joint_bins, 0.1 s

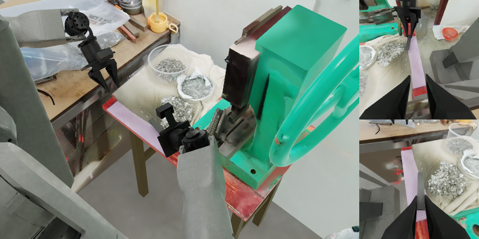R joints -19 -44 53 102 -18 -22 35, 459 -28 44, 16 75 -64, 98 -20 1, 17. L joints 9 51 -28 -101 10 7 72, 445 182 106, -11 -76 -65, -99 14 1, 33. Camera -7 -512 1004, 45 41 -80, 69 -73 1

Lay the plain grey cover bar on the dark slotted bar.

135 124 122 136 122 120 115 0 128 128 128 128 128 128 128 97
